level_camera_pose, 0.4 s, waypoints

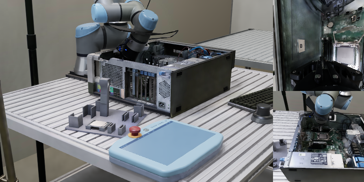R -73 438 1625, -38 86 33, 65 50 -57, 9. Camera 496, 0 30 95, 100 0 0
R482609656462586533565550443009

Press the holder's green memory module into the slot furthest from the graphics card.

R481609656462586533565551443009
